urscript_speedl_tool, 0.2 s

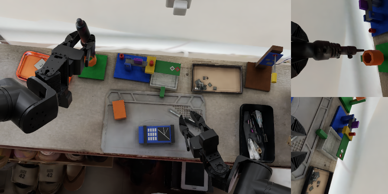R 141 1071 215, -33 46 82, 93 0 38, 29. L -178 883 418, 24 53 81, -96 0 29, 30. Camera 1155, 0 97 26, 100 0 0

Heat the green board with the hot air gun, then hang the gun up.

speedl(in_tool([0.000, 0.000, 0.000, 0.00, 0.00, 0.00]), a=5) # right
rq_move(172) # right
speedl(in_tool([0.006, 0.039, -0.005, -0.03, 0.01, -0.02]), a=5) # left
rq_move(255) # left
